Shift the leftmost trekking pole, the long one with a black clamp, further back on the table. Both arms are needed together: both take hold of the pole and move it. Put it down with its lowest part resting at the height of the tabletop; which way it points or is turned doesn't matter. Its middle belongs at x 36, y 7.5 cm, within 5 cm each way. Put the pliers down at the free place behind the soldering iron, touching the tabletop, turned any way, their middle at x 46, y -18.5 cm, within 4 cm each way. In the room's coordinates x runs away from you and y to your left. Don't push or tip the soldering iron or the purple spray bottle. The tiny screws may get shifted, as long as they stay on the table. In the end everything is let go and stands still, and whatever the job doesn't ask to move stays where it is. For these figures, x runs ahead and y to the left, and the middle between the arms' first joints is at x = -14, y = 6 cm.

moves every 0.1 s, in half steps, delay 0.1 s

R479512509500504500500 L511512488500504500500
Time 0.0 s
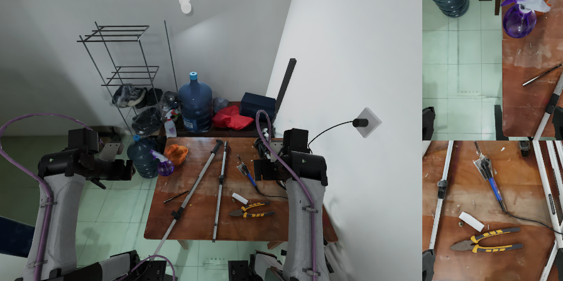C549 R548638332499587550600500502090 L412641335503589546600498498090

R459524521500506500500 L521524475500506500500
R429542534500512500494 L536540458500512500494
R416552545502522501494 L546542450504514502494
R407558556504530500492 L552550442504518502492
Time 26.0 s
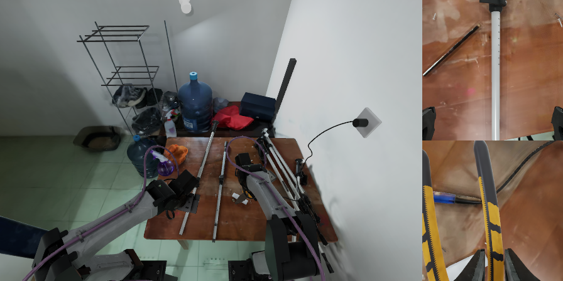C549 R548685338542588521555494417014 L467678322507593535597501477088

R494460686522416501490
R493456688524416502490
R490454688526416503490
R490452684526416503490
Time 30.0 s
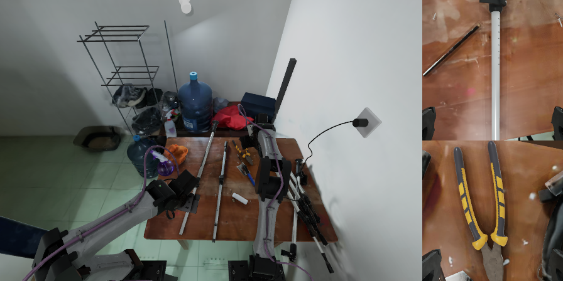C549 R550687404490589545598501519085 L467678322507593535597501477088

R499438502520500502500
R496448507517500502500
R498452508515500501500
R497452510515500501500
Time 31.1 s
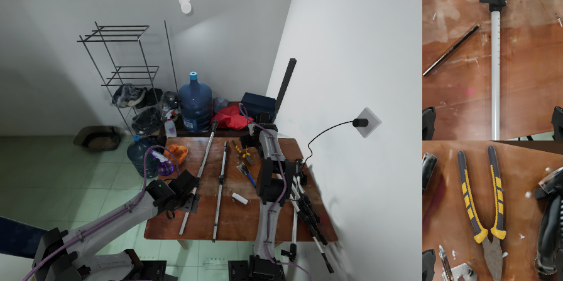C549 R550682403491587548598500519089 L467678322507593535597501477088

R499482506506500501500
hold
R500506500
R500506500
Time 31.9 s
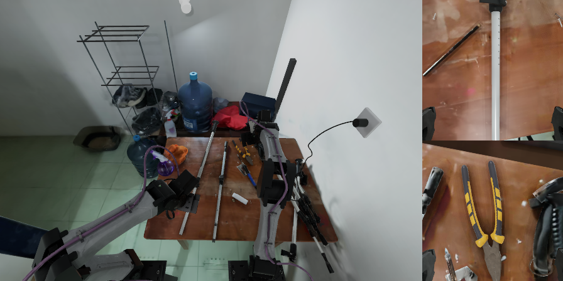C549 R549678404490585552598499519089 L467678322507593535597501477088

R500506500
R500506500
R500506500
R500506500
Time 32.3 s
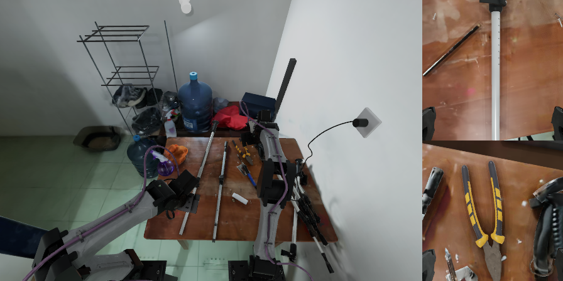C549 R549678404490585552598499519089 L467678322507593535597501477088

R500506500
R500506500
R500506500
R500506500
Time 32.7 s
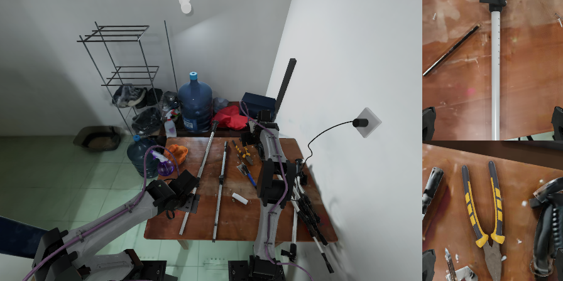C549 R549678404490585552598499519089 L467678322507593535597501477088

R500506500
R500506500
R500506500
R500506500
R500506500
R500506500
R500506500
done
